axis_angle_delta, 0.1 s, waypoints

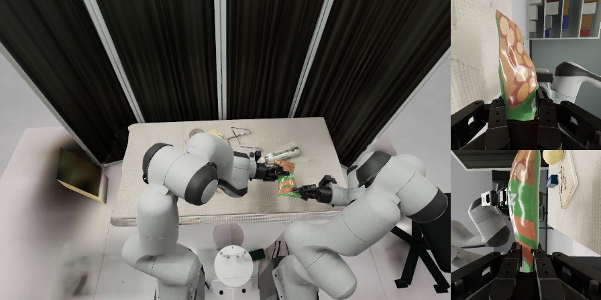R 317 -269 150, 12 99 5, 0 5 -100, 10. L 389 -229 162, -2 -96 -29, -1 -29 96, 29. Camera -160 47 1185, 56 0 -83, -1 -100 0

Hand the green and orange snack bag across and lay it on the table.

right position: 0.0 -0.3 0.1; rotation: 0.72 -0.34 0.61 0.2; gripper: 6.0
left position: 0.0 0.2 -0.1; rotation: 0.82 0.33 0.48 0.2; gripper: 0.1
